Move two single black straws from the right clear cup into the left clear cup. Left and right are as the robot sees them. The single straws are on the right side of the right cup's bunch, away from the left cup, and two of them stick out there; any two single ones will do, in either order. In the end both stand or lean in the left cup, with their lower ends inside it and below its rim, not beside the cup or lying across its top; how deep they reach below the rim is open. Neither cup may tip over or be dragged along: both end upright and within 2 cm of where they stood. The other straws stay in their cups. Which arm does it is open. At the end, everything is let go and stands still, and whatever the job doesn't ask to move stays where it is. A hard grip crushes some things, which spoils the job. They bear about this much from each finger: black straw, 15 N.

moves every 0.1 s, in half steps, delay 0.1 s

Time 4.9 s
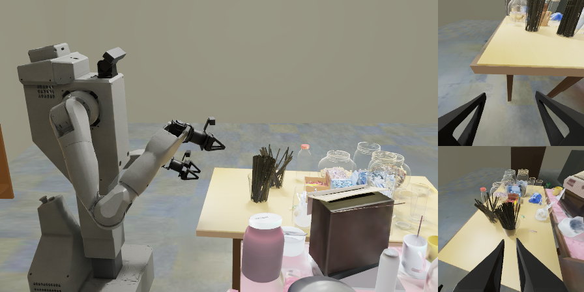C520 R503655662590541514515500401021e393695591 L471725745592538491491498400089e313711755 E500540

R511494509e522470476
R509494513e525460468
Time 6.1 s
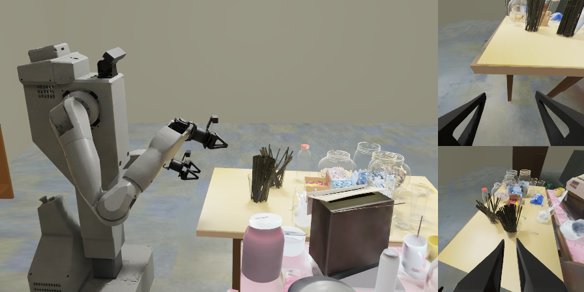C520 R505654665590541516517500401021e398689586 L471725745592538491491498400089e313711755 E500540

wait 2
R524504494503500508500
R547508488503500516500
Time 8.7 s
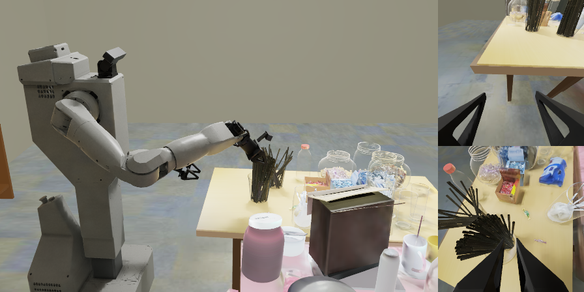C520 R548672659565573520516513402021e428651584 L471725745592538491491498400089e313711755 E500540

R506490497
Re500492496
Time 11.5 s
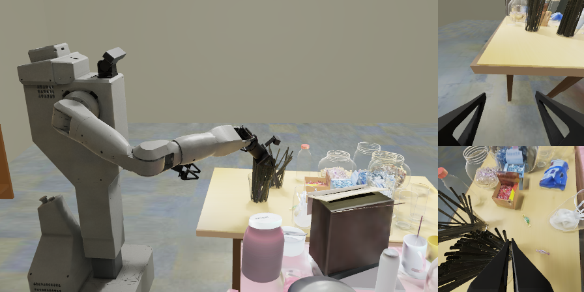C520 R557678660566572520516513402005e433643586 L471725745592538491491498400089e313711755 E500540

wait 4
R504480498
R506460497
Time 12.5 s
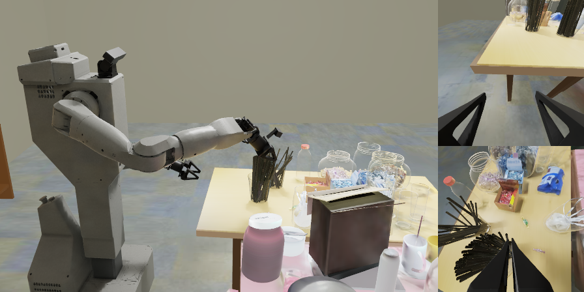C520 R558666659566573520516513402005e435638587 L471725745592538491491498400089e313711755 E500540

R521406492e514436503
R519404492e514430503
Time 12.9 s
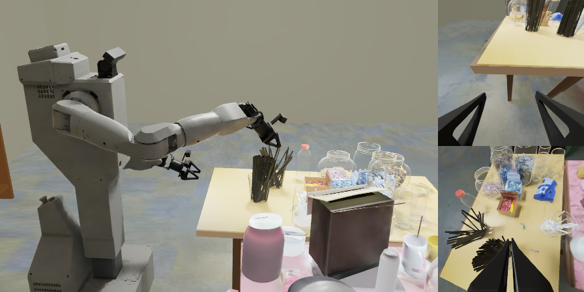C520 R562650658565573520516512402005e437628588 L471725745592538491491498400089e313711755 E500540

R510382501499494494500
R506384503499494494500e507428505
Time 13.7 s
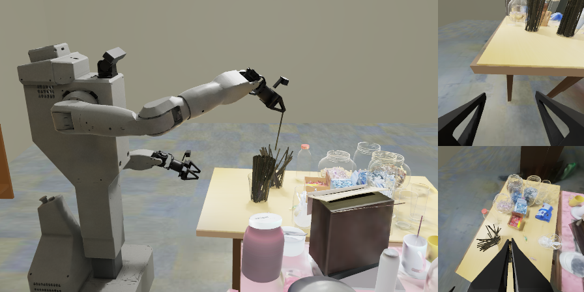C520 R566618671570567525527508404005e443609596 L471725745592538491491498400089e313711755 E500540

R504500538500496498500
R507474535501498492500
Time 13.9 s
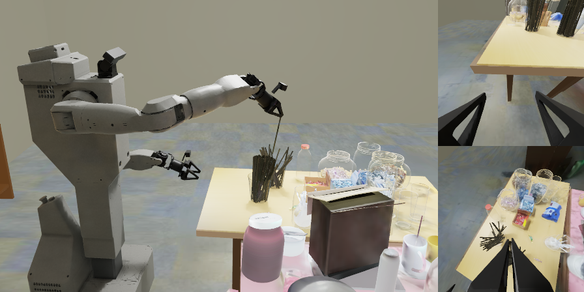C520 R565624679568568527530507405005e444607599 L471725745592538491491498400089e313711755 E500540

R509484535499498494500
R503500536500496498500e506478520
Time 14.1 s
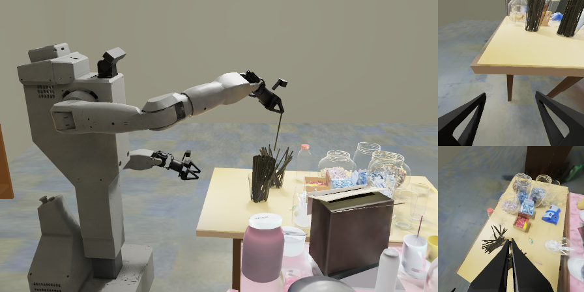C520 R567620680570566527530507405005e445606601 L471725746592538491491498400089e313711755 E500540

R501502536e506474518
R502498520500498498500
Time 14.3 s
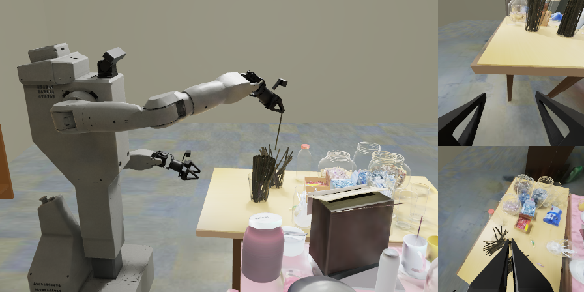C520 R567622684570566527531506405005e445605603 L471725746592538491491498400089e313711755 E500540

R503484516
R503490514500498498500
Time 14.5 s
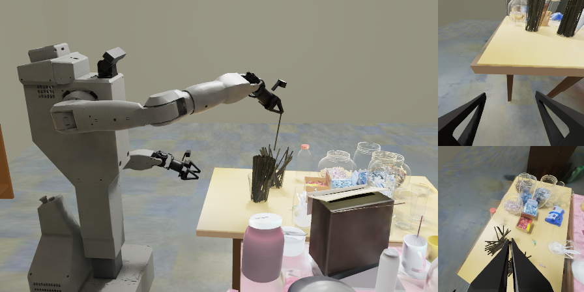C520 R567622686570566528532506405005e446604604 L471725746592538491491498400089e313711755 E500540

R503498514
R502498518500496498500
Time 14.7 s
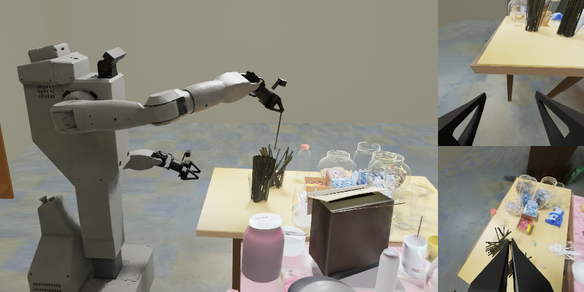C520 R567622687570566528532506405005e446603605 L471725746592538491491498400089e313711755 E500540

R500498520
R501498514
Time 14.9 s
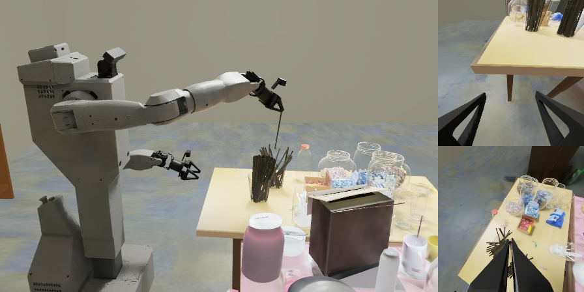C520 R567621688570565528533506406005e446603605 L471725746592538491491498400089e313711755 E500540

R501500506
hold
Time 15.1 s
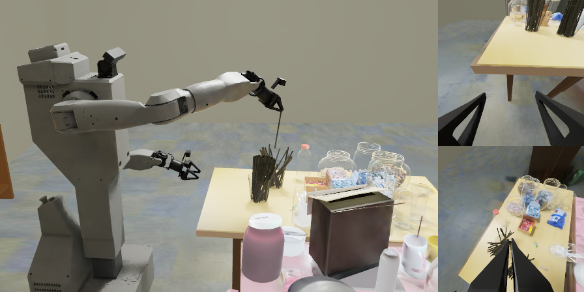C520 R567621690570565529534505406005e446603606 L471725746592538491491498400089e313711755 E500540

hold
hold
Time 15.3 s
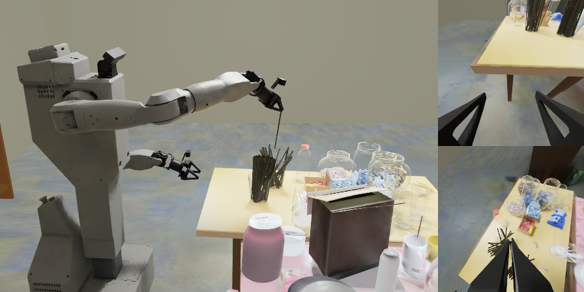C520 R567621690570565529534506406005e447603607 L471725746592538491491498400089e313711755 E500540

hold
R518502516
R534504537500502500500
R537526553
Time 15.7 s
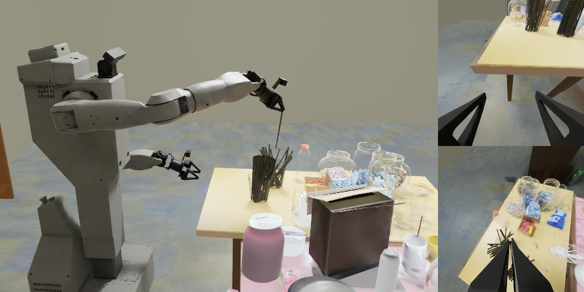C520 R570621690571565528532506405005e447603609 L471725745592538491491498400089e313711755 E500540

R528546566498500500500
R515542549
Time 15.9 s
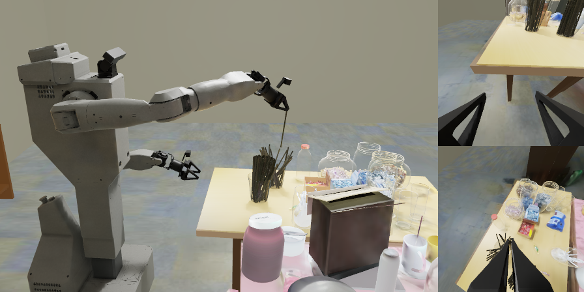C520 R574622694572564527531505405005e449603615 L471725745592538491491498400089e313711755 E500540

R502560524
R497568506
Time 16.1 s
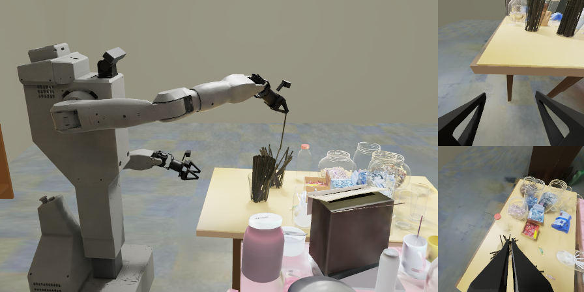C520 R574627701571565527532504406005e451605620 L471725745592538491491498400089e313711755 E500540

R499562488
R495572488
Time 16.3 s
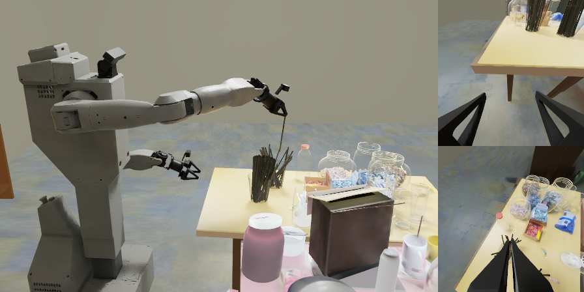C520 R574633702571565528533504406005e451608620 L471725746592538491491498400089e313711755 E500540

R493574495
R492562501e499546490
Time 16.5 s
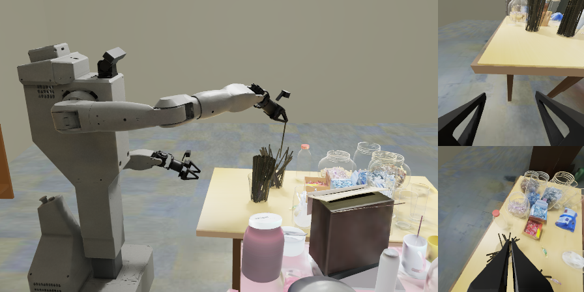C520 R575639700571565527532505405005e451611619 L471725746592538491491498400089e313711755 E500540

R492568501e497552492
R490578503
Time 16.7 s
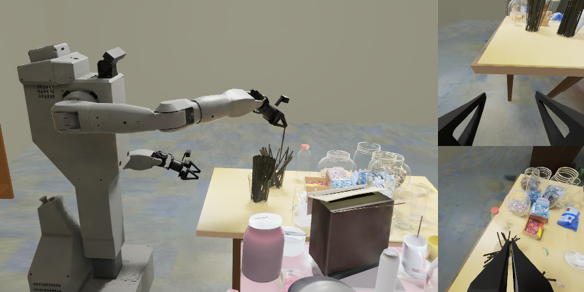C520 R574644701571564527532505405005e451615618 L471725746592538491491498400089e313711755 E500540

R494568497
R494570497
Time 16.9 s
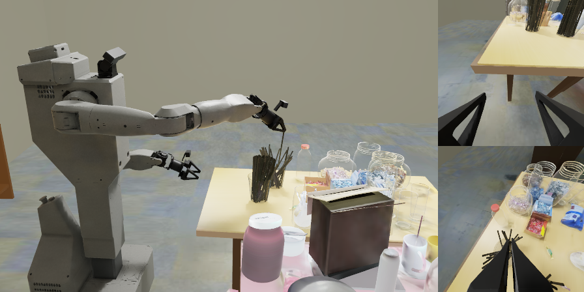C520 R573651701571565528532505405005e451619618 L471725746592538491491498400089e313711755 E500540

R494562499
R494550499e496540496
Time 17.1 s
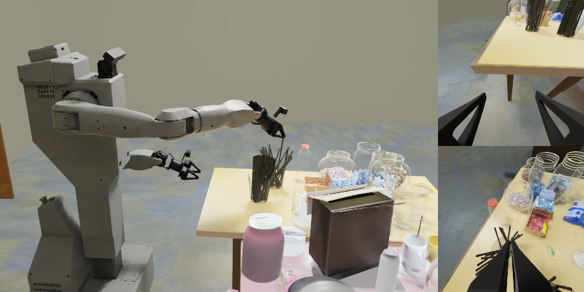C520 R573658701571565527532505405005e450622617 L471725746592538491491498400089e313711755 E500540

R494542499e496540496
R494546499
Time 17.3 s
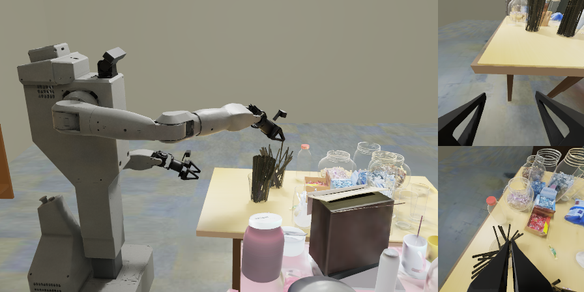C520 R573661701572564527532504405005e450625617 L471725746592538491491498400089e313711755 E500540

R494542499
R496532498
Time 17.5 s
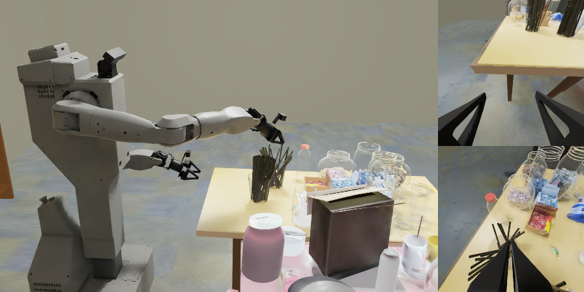C520 R572665701571565527532505405005e450628617 L471725746592538491491498400089e313711755 E500540

R498522498
R498518498
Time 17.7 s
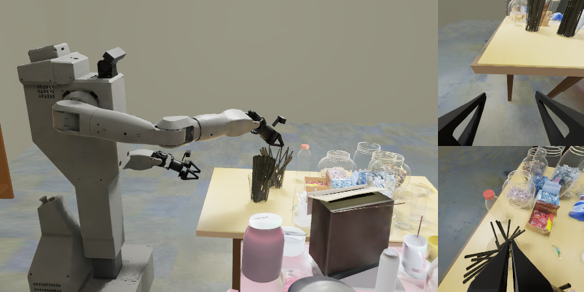C520 R572668701571565527531504405005e449630617 L471725746592538491491498400089e313711755 E500540

R498518500
R498520500
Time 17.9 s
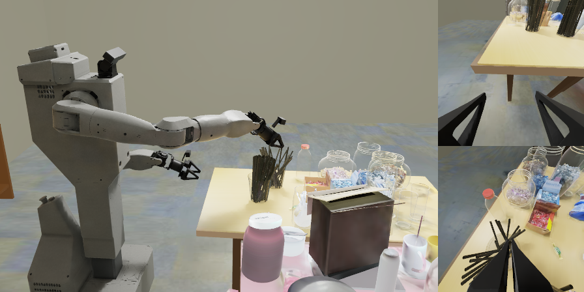C520 R572669701571565527531504405005e449630617 L471725746592538491491498400089e313711755 E500540

R496520500e496522498
R496516500e496522500
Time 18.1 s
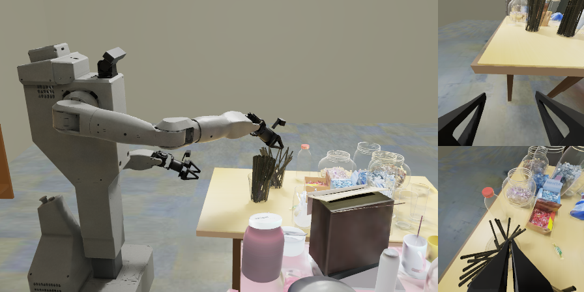C520 R572670701571565527531504405005e449631617 L471725746592538491491498400089e313711755 E500540

R496516500
R498510498
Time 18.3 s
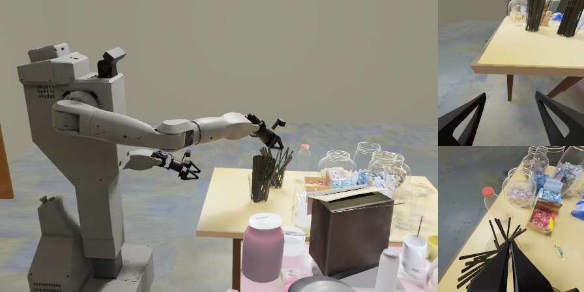C520 R572671701572565527531505405005e449633617 L471725746592538491491498400089e313711755 E500540

hold
hold
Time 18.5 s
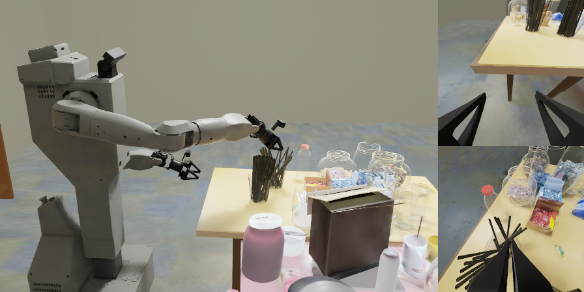C520 R571672701571565527531505405005e449633617 L471725746592538491491498400089e313711755 E500540

hold
R500502498500500500515
R500502498500500500515
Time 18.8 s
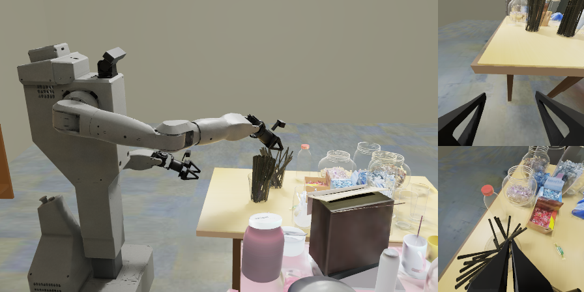C520 R571672701571565527532505405007e449633617 L471725746592538491491498400089e313711755 E500540

R500502500500500500509
hold
